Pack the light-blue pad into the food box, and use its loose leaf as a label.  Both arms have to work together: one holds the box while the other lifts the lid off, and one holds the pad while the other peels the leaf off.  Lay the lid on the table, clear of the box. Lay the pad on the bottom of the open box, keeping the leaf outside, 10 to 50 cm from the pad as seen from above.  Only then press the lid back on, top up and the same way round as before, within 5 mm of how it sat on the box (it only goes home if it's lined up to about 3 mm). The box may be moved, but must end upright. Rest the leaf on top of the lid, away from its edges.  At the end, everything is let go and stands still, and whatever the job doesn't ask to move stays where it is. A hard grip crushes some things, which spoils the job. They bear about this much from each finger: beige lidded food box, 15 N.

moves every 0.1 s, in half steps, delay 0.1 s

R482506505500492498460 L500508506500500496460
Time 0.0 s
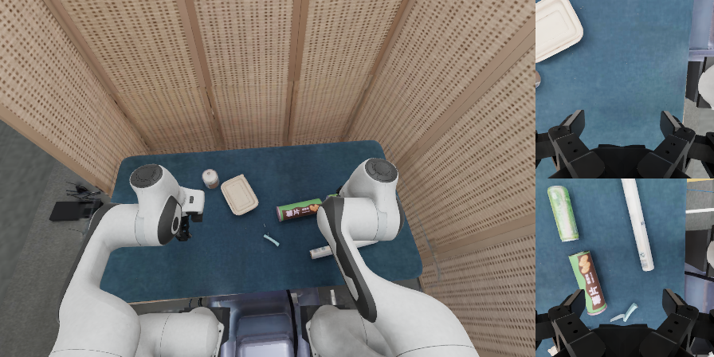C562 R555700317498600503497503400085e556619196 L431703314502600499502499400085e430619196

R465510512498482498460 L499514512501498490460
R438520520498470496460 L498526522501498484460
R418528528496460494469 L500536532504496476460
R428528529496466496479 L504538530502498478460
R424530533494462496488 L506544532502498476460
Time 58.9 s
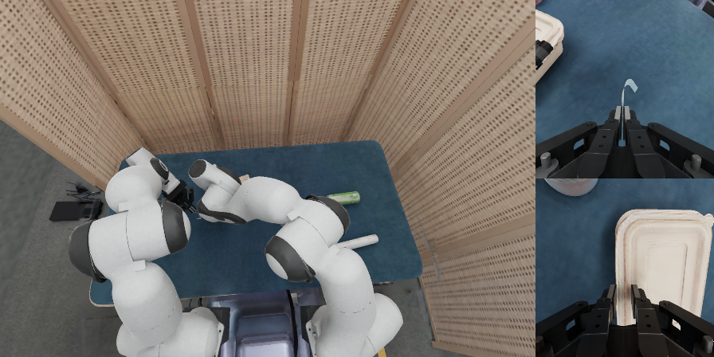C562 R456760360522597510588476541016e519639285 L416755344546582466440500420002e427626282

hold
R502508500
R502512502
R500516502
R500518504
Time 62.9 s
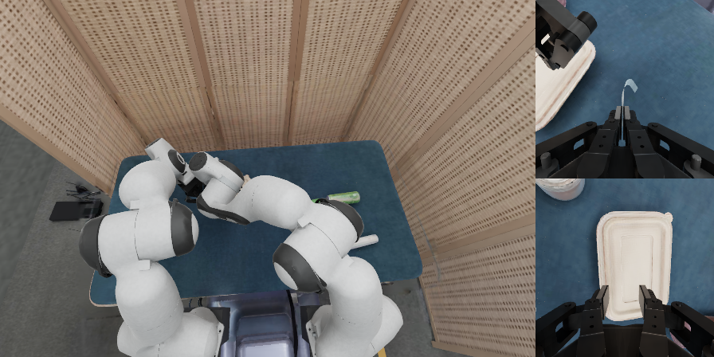C562 R462747360523597510589475539034e523631278 L433752353544582465439499421002e431627283

R586474470 L573504551
R592472468 L582504556
R576478471 L569504547
R580476471 L573504547
R582476472 L577504549
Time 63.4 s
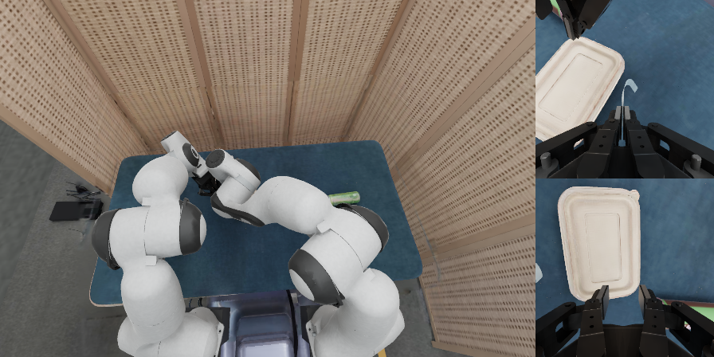C562 R477741358524597509589475539034e531624272 L446751360544583465439499421002e435629286

R592474470 L584502556
R576478475 L569502547
R580476475 L565512547
R582476474 L563520544
R586476474 L563524544
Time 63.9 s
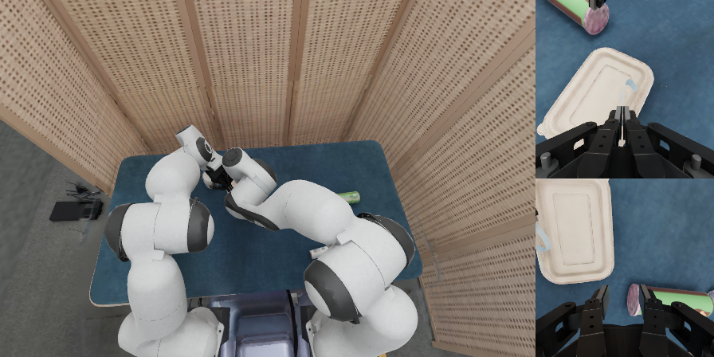C562 R491736356523597509589475539034e538618265 L458751367544583465439499421002e438632289

R576480475 L555522540
R566484477 L540528531
R556488478 L524530524
R548490479 L513532519
R541494483 L509530519
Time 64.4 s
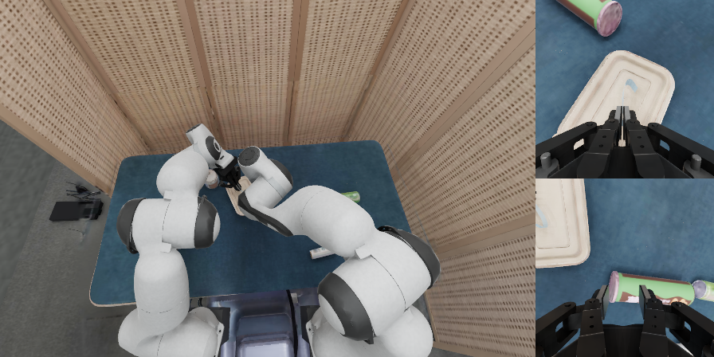C562 R503732354523597509589475539034e543615258 L465755370544582464438498421002e440637293

R535496484 L509526519504496496498
R529498486 L511522521504496496498
R525500488 L511520521504496496498
R525500488 L511520521506496496498
R525500490 L511520519506496496498
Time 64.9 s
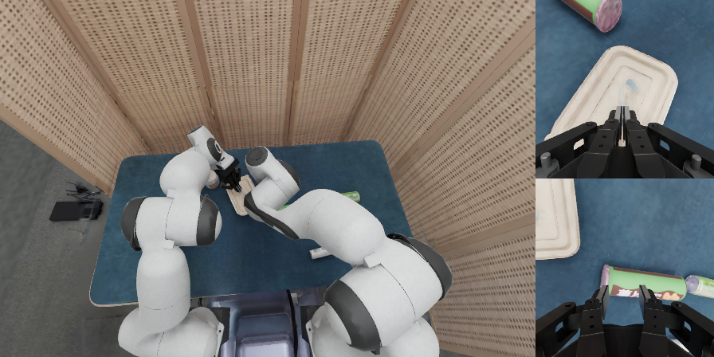C562 R508730352523597509589475539034e545613255 L465758370544582462438497421002e441639294

R519502489 L511520519506496494498
R515504491 L509518521506496494498
R509506493 L509516521506496496498
R507506492 L509514521508498497498
R507506492 L509510521508498497498
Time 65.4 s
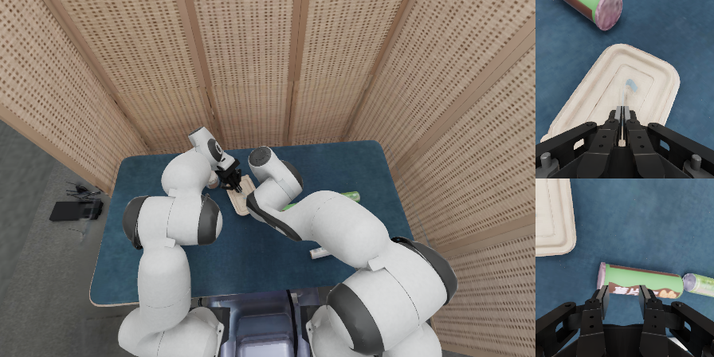C562 R510729352523597509589475539034e546613253 L465760370544581462439496421002e441640295

R507506492 L509510521508498497498
R506506494 L507510521508498497498
R504504496 L507508517506498496498
L503506510
L502504504
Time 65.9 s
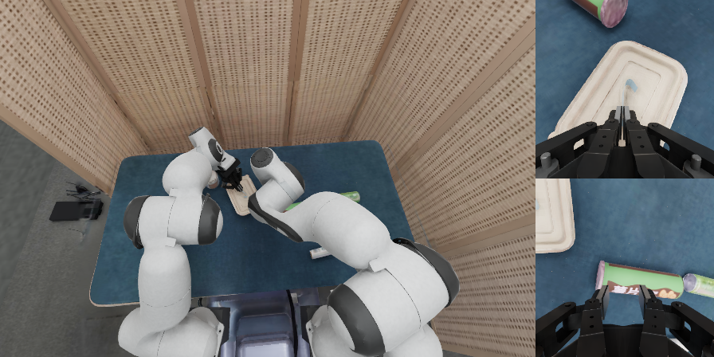C562 R511730351523597509588476541034e546613253 L466761372545582465439499420002e441640296

hold
hold
hold
hold
hold
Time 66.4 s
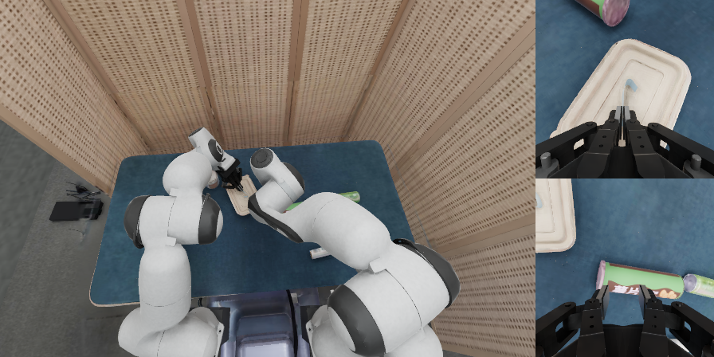C562 R511730351523597509588476541034e546612252 L466761373545582465439500420002e441640296

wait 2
L500498500500500500538
L500498500500500500538
L500498500500500500534
L500498500500500500525
L500498498500500500517
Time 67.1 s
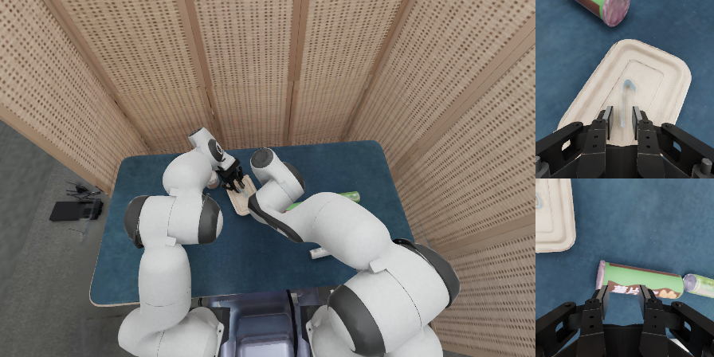C562 R511730351523597509588476541034e546612252 L466761373546582465439500420027e441640296

L500498498500500500508
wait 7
L500490498
L500482498
L498462498
L496444496
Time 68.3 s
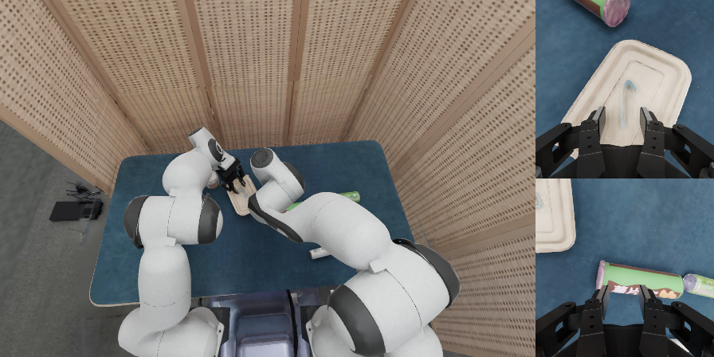C562 R511730351523597509588476541034e546612252 L466760373546582466439501420040e441640295

L479418487
L457396477
L432382465494500502500
L415376456494500504500
L405374447494500506500
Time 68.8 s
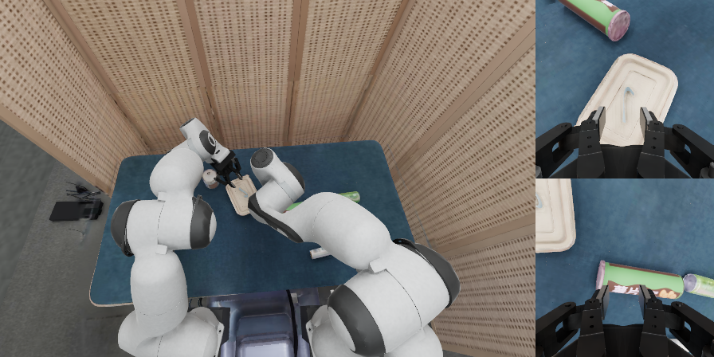C562 R511730351523597509588476541034e546612252 L462745374548582468440504420040e438634290

L406376443494500506500
L435416449494500506500
L463454457494500506500
L484488465491502507500
L494506470489502507500
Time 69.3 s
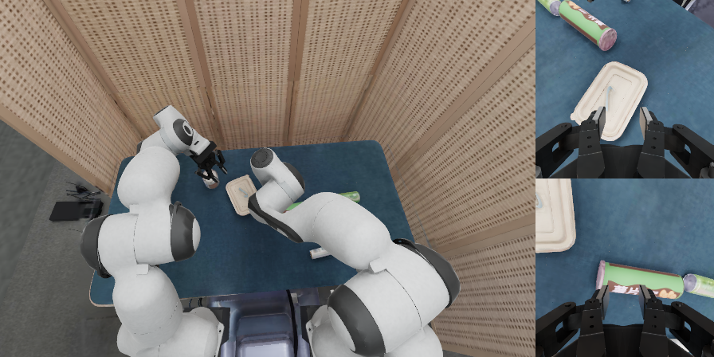C562 R511730351523597509588476541034e546612252 L450726371549582469440505420040e432626282

L494510474491502507500
L494508477491502507500
L495504482494502506500
L497500490496500504500
L496498496
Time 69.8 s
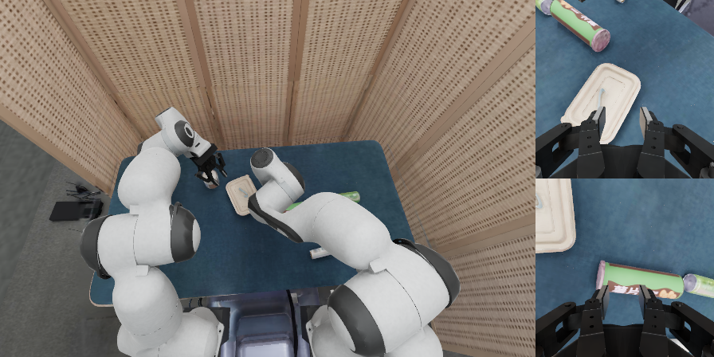C562 R511730351523597509588476541034e546612252 L449727367547582466440501420040e433625281

L496498498
L496498500
hold
hold
hold
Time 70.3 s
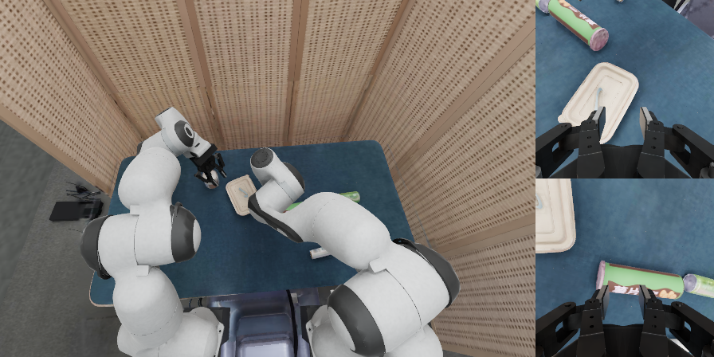C562 R511730351523597509588476541034e546613252 L449727367546582465440500420040e433625281

hold
hold
hold
hold
hold
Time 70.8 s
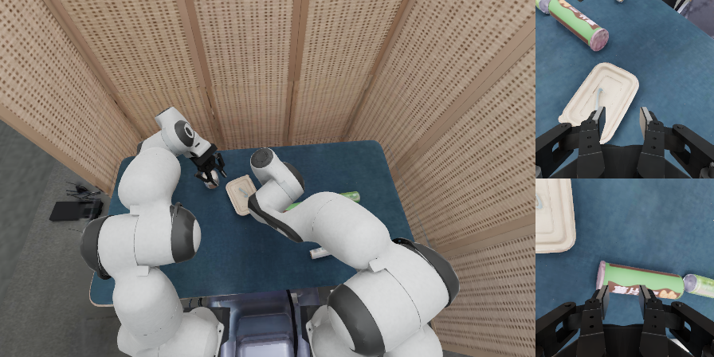C562 R511730351523597509588476541034e546613253 L449727367546582465440500420040e433625281

hold
hold
hold
hold
hold
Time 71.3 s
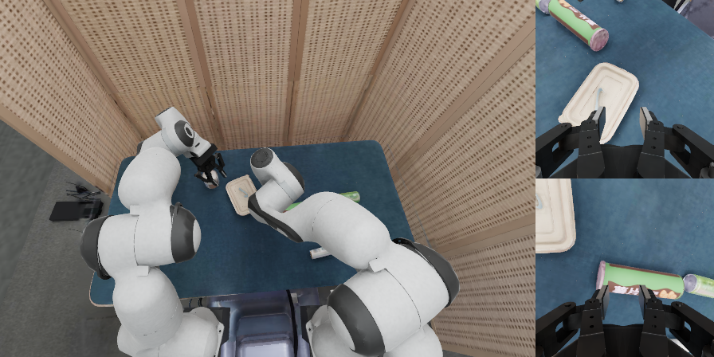C562 R511730351523597509588476541034e546613253 L449727367546582465440500420040e433625281

done
